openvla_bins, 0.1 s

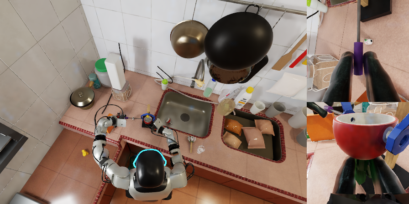R -37 151 1155, -81 -39 44, 58 -66 49, 17. L -199 110 1115, 54 -11 83, -7 98 18, 12. Camera 1131, 2 -54 -84

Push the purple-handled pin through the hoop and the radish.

128 128 128 128 128 128 0 129 128 128 128 128 128 0
